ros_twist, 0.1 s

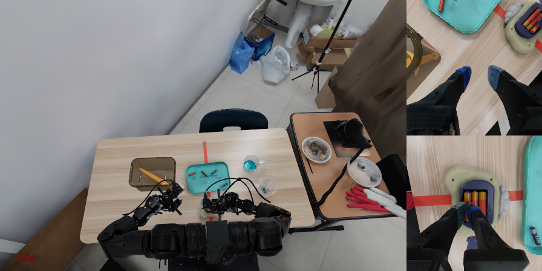R 192 -8 58, 5 41 -91, 100 -3 5, 0. L 232 151 129, 34 -41 -85, -76 -65 0, 24. Camera -109 45 1244, 53 -2 -85, -4 -100 0

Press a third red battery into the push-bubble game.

right_twist: {linear: {x: -0.002, y: -0.009, z: -0.010}, angular: {x: -0.02, y: -0.02, z: -0.06}}
right_gripper: {position: 0.000}
left_twist: {linear: {x: 0.000, y: 0.000, z: 0.000}, angular: {x: 0.00, y: 0.00, z: 0.00}}
left_gripper: {position: 0.024}
